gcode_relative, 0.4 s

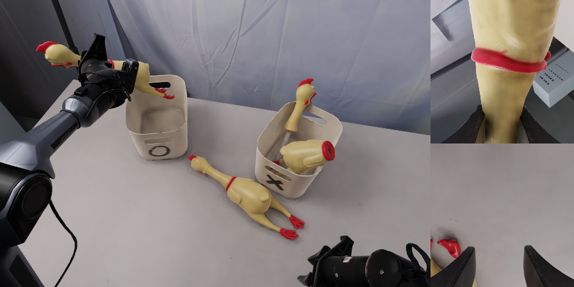R 198 -187 83, 18 32 -93, -89 45 -2, 40. L 519 419 293, 67 67 -31, -57 20 -80, 24. Camera 9 -18 723, 60 13 -79, 21 -98 0

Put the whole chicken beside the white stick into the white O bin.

T1 G91 G1 X-0.8 Y-0.2 Z-0.6 A0.1 B0.2 C0.1 S39.9
T2 G91 G1 X34.2 Y-15.1 Z-34.2 A4.6 B4.5 C-8.7 S0.0
